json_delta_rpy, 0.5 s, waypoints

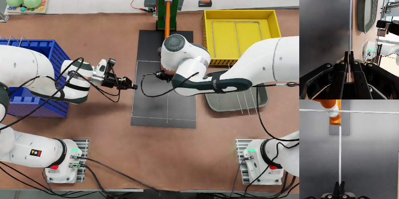R 355 -38 192, 9 -1 -100, -6 -100 1, 4. L 328 138 170, -8 -87 -48, -4 -48 88, 6. Camera -48 32 1041, 33 3 -94, 0 -100 -3

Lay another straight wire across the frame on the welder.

{"right": {"position": {"x": 3.6, "y": 11.1, "z": -4.8}, "rotation": {"roll": 0.5, "pitch": 0.8, "yaw": 0.1}, "grip": 0.00}, "left": {"position": {"x": 0.3, "y": -0.1, "z": 0.2}, "grip": 0.00}}
